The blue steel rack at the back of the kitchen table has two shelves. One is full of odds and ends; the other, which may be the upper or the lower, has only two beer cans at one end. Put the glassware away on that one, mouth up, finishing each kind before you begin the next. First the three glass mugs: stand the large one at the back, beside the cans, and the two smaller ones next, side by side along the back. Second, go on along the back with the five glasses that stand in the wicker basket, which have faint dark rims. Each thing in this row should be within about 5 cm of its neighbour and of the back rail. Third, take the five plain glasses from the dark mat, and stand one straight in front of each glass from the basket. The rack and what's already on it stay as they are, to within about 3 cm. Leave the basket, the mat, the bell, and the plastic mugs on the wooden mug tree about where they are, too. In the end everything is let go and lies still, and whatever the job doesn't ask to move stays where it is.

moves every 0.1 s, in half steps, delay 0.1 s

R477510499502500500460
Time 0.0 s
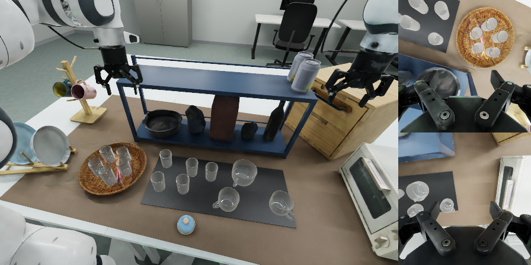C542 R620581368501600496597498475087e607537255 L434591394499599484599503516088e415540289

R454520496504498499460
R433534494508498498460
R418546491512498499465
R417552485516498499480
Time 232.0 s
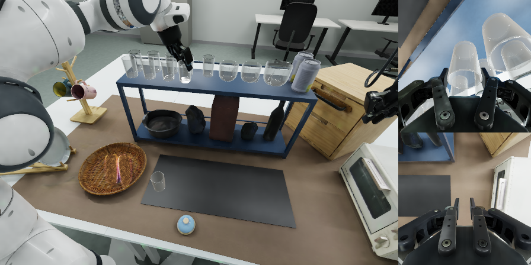C542 R623577346504597526599500485021e605539213 L492575425534590526560500420066e424543300

hold
hold
hold
hold
hold
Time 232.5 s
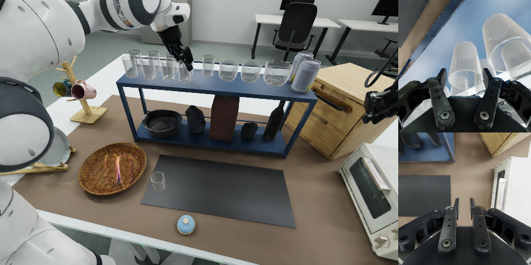C542 R623577346504597526599500485021e605539213 L492575425534591526560500420064e424543300

hold
hold
hold
L496482499
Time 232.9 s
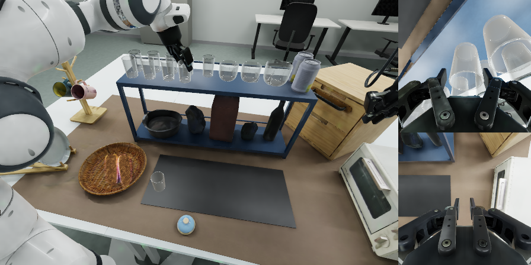C542 R623577346504597526599500485021e605539213 L491575424533591525560500420064e424543300

L491466494
L483450487
L476438483
L473444469502508500500
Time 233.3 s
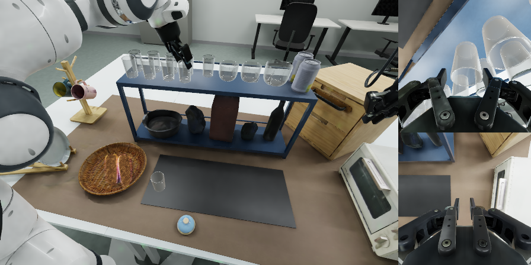C542 R623577346504597526599500485021e605539213 L490570423533591525560500420064e423542299

L470454457502514500500
L470476437500524500500
L469492421500532498500
L469516411500538498500
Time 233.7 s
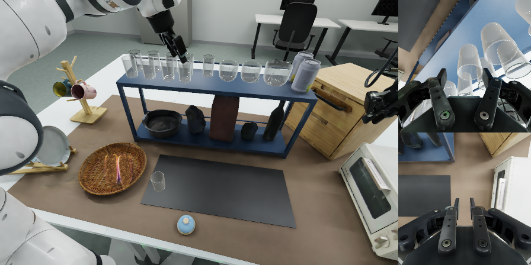C542 R623577346504597526599500485021e605539213 L486564416534591522552501415064e421541295

L467532403500540498500
L469548402500540498500
L471560404500540498500
L473570410499540496500
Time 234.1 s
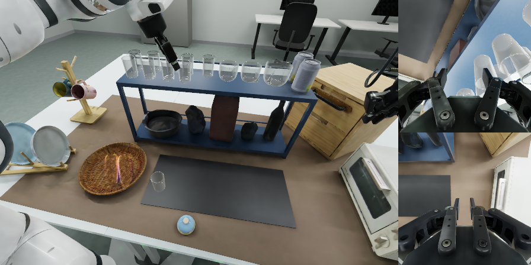C542 R623577346504597526599500485021e605539213 L482568405537592514534501406064e417539287

L475578413499538496500
L477584419499538496500
L480586425501536496500
L483586430501536496500
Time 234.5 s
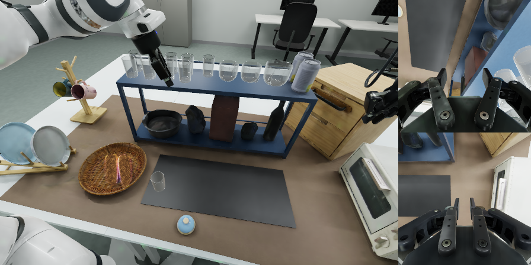C542 R623577346504597526599500485021e605539213 L478579394539592505515499401064e413539279

L486586435503534495500
L487586439505532495500
L490588443505532493500
L492588444505532493500
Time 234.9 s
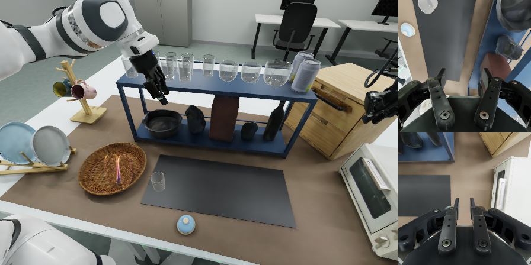C542 R623577346504597526599500485021e605539213 L475592385538592496497497400064e410539274

L493588446507532492500
L493586446507532492500
L493586446507532492500
L493584446507532492500
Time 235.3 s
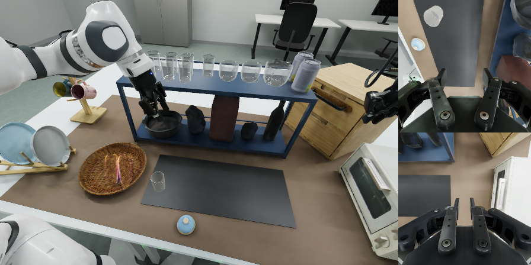C542 R623577346504597526599500485021e605539213 L473604377537592488479496402064e408539271

L493584446507532492500
L493584448507532492500
L493584448507532492500
L493584448507532492500
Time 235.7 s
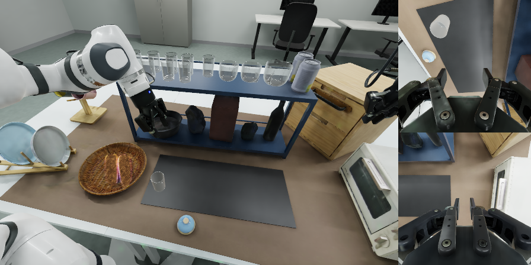C542 R623577346504597526599500485021e605539213 L471617369536592481462496408064e407539270

L491584447507532492500
L491584447507530492500
L489584447507530492500
L489582449507528494500
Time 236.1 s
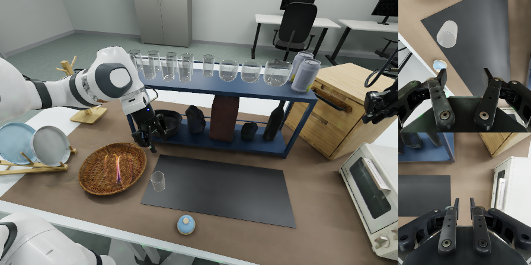C542 R623577346504597526599500485021e605539213 L469629361534591475447496415064e406539269

L490576453507526494500
L492560463509520496500
L491550469509516496500
L493540475509512496500
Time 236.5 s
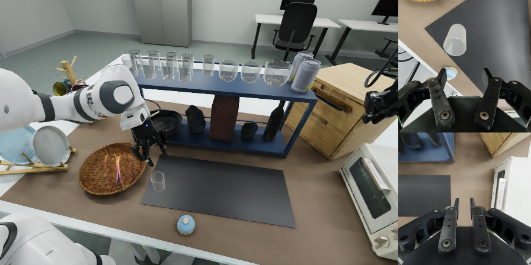C542 R623577346504597526599500485021e605539213 L467639355532590470437496422064e405539269

L491534477509510496500
L494530481508508498500
L495524487508506498500
L496520491508504498500
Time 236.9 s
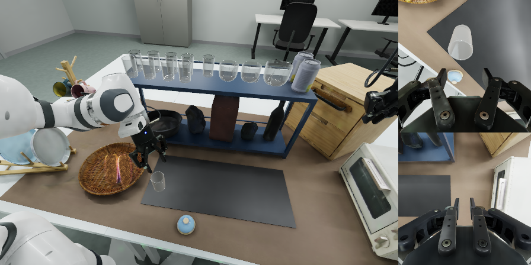C542 R623577346504597526599500485021e605539213 L466643351531590468433497426064e405540268

L496520493510502498500
L496520493510502498500
L496520491510502498500
L496518491508502498500
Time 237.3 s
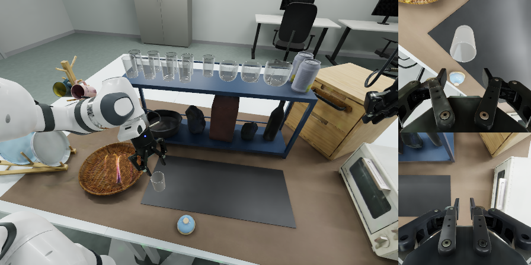C542 R623577346504597526599500485021e605539213 L466646350531590468432497427064e404540268

L497514495508502498500
L500510498508500498500
L500506500508500498500
L500504502508500500500
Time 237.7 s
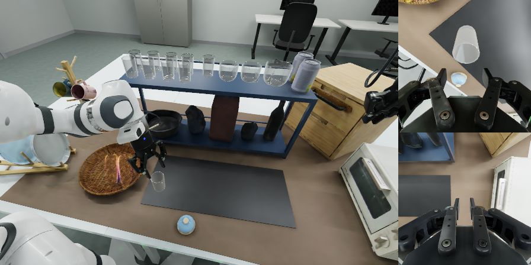C542 R623577346504597526599500485021e605539213 L465647349531590468432497427064e404540267

L500504502510500500500
L500504502508500500500
L498504500508500500500
hold
